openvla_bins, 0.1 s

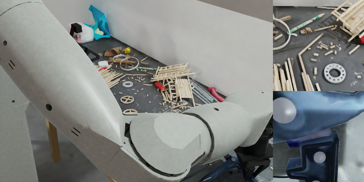R 308 230 947, -1 87 49, 97 -11 20, 19. L -176 -145 1347, 77 4 63, 57 40 -72, 89. Camera 703, 0 -87 -49

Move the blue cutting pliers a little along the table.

129 130 129 128 128 128 13 128 128 128 128 128 128 253
